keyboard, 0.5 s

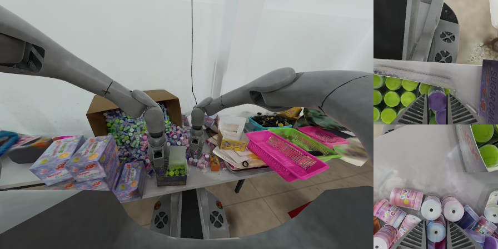R 61 560 514, -1 100 -1, -98 -1 20, 28. L -133 500 355, -3 100 -3, -97 -4 -26, 27. Base. Camera 603, 0 50 86, 100 0 0

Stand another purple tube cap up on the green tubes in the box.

R> a3 r64 s4 k2 e2 j3 x4 L> a3 r8 z6
